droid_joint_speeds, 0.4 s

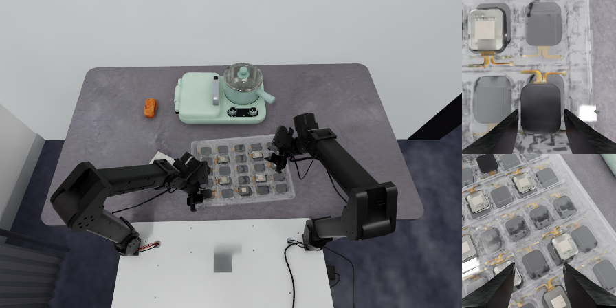R joints 10 78 53 -41 -31 -52, 283 -171 125, 24 56 -79, 92 -39 0, 43. L joints -43 87 38 -21 15 40, 179 70 21, 3 -42 -91, -100 -7 0, 41. Camera -145 -11 916, 48 -3 -88, -3 -100 2

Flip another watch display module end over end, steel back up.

[0.00, 0.00, 0.00, 0.00, 0.00, 0.00, 0.37, 0.00, 0.00, 0.00, 0.00, 0.01, 0.00, 0.68]
